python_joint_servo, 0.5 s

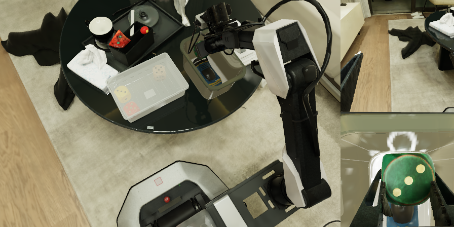R joints -5 140 -99 15 2 -4, 548 -378 108, 55 -1 -84, -1 -100 0, 40. L joints 2 1 0 -1 -1 0, 123 328 265, 100 1 -2, 1 -100 -3, 101. Camera 162 -23 742, 32 -18 -93, -49 -87 0
right.servo_j([-0.094, 2.437, -1.726, 0.267, 0.042, -0.068])
right.gripper.move(0.040)
left.servo_j([0.029, 0.015, 0.005, -0.021, -0.011, 0.008])
left.gripper.move(0.101)

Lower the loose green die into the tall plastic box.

right.servo_j([-0.092, 2.468, -1.680, 0.189, 0.044, -0.073])
right.gripper.move(0.000)
